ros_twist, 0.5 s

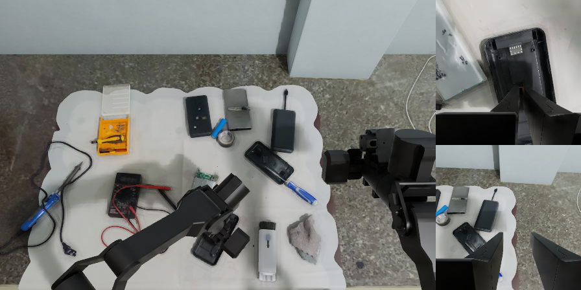R 349 -278 295, 77 0 -64, 2 -100 2, 27. L 256 16 46, 12 -11 -99, -66 -75 0, 2. Camera 44 8 924, 45 0 -89, 0 -100 0

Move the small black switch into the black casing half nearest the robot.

right_twist: {linear: {x: 0.000, y: 0.000, z: 0.000}, angular: {x: 0.00, y: 0.00, z: 0.00}}
right_gripper: {position: 0.027}
left_twist: {linear: {x: -0.010, y: -0.011, z: -0.052}, angular: {x: 0.01, y: 0.01, z: -0.04}}
left_gripper: {position: 0.000}
